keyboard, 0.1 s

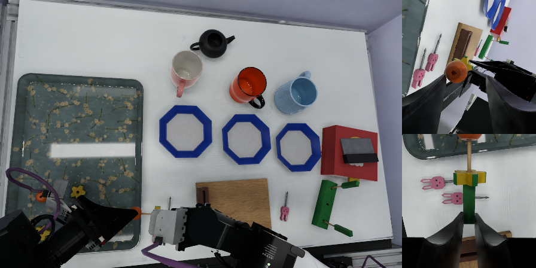R 76 614 -101, -63 77 9, 11 -2 99, 13. L -40 592 -89, 68 47 56, 31 -88 36, 49. Camera 708, 21 97 15, 98 -21 0

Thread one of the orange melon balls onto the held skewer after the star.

R> d4 w10 x13 L> r3 s5 i2 e2 x1
